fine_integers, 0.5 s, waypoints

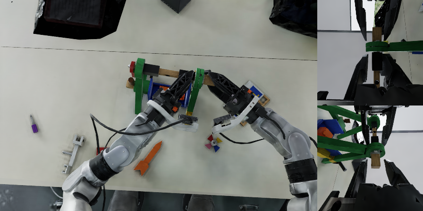R 374 -78 191, 59 81 -1, 0 0 100, 38. L 371 -32 191, 82 -58 -1, -2 0 -100, 30. Camera 145 19 834, 24 2 -97, 10 -100 0
37435,-7846,19111,6071,18675,18562,3761,37118,-3162,19131,-8660,16574,-16426,2993

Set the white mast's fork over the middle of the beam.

36452,-9252,19064,6112,18619,18533,4126,35327,-1860,19104,-8711,16474,-16461,3117
